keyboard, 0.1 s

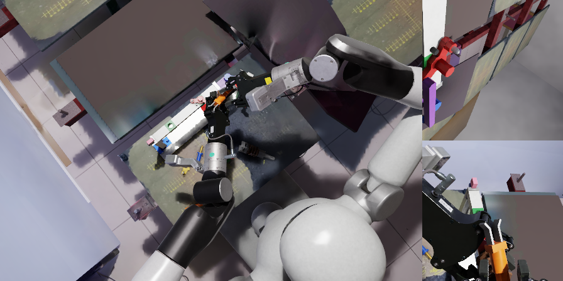R 46 885 187, -80 58 -15, -41 -35 84, 28. L 19 952 188, 4 31 95, -58 -77 27, 38. Camera 1302, 0 100 8, 100 0 0

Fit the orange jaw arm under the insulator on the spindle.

R> d1 f1 i1 q2 L> x38
